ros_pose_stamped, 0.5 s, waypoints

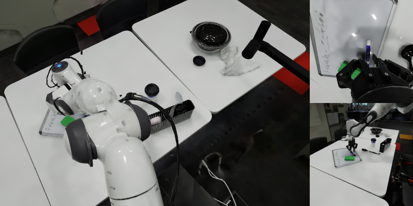R 723 -111 47, 1 0 -100, -60 -80 -1, 37. Camera 74 -67 998, 39 -32 -86, -64 -77 0
pose: {position: {x: 0.7228, y: -0.1109, z: 0.0475}, orientation: {x: -0.949, y: 0.316, z: -0.004, w: 0.001}}
gripper: {position: 0.0369}

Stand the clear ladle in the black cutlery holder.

pose: {position: {x: 0.6779, y: -0.1842, z: 0.1119}, orientation: {x: -0.813, y: 0.581, z: -0.007, w: 0.025}}
gripper: {position: 0.0370}
